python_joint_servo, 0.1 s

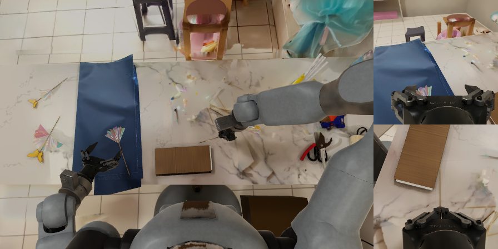R joints 46 71 -124 109 62 -13 -20, 343 -95 75, -7 23 -97, 95 30 0, 2. L joints 130 -72 -74 -136 -27 32 32, 288 340 174, 76 -22 -61, -26 -97 2, 102. Camera 141 4 1055, 25 4 -97, 1 -100 -4
right.servo_j([0.808, 1.244, -2.159, 1.900, 1.090, -0.220, -0.345])
right.gripper.move(0.002)
left.servo_j([2.267, -1.264, -1.290, -2.374, -0.478, 0.552, 0.553])
left.gripper.move(0.102)

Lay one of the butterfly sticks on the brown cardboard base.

right.servo_j([0.783, 1.302, -2.112, 1.845, 0.982, -0.177, -0.433])
right.gripper.move(0.000)
